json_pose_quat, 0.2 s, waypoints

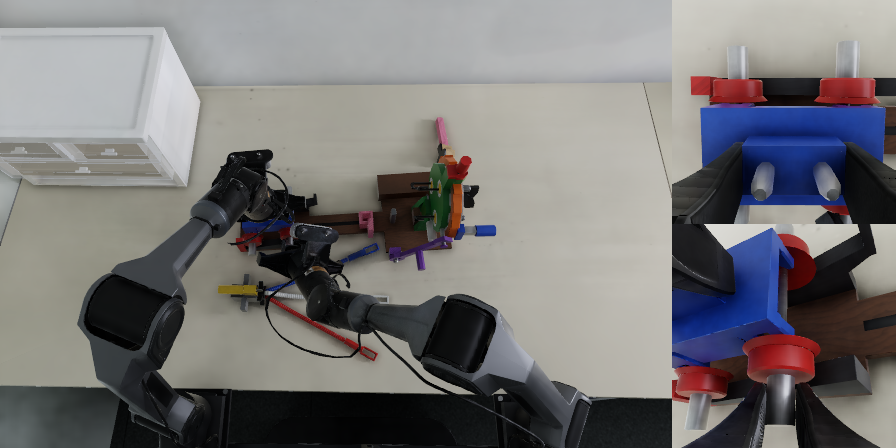R 312 139 60, 67 41 -62, 6 -86 -50, 15. L 369 183 107, 25 1 -97, 7 -100 1, 48. Camera -11 4 989, 37 5 -93, 2 -100 -4
{"right": {"position": [0.312, 0.139, 0.060], "rotation": [0.254, -0.896, 0.068, -0.357], "gripper": 0.015}, "left": {"position": [0.369, 0.183, 0.107], "rotation": [0.002, -0.991, -0.037, -0.125], "gripper": 0.048}}

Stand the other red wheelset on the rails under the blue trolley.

{"right": {"gripper": 0.000}, "left": {"position": [0.369, 0.183, 0.100], "rotation": [0.000, -0.992, -0.037, -0.124], "gripper": 0.004}}
